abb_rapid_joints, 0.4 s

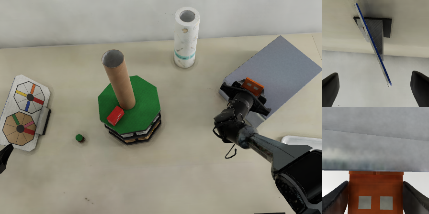R joints 30 110 -54 -92 55 -42, 430 -283 134, 71 -57 -42, 62 78 0, 61. L joints 71 109 -54 -70 68 -53, 276 526 128, 82 -28 -50, 24 96 -13, 85. Camera 70 22 865, 39 0 -92, -5 -100 -2
T_ROB_R: MoveAbsJ [29.6,109.8,-53.6,-92.0,55.3,-42.3], vmax, fine, tool0;
T_ROB_R: g_MoveTo 61.3;
T_ROB_L: MoveAbsJ [70.6,108.8,-53.6,-69.8,68.2,-52.6], vmax, fine, tool0;
T_ROB_L: g_MoveTo 84.6;

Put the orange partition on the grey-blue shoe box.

T_ROB_R: MoveAbsJ [29.8,109.9,-54.0,-90.7,55.1,-43.0], vmax, fine, tool0;
T_ROB_R: g_MoveTo 20.5;
T_ROB_L: MoveAbsJ [63.1,97.0,-55.8,-65.5,64.2,-39.1], vmax, fine, tool0;
T_ROB_L: g_MoveTo 84.7;
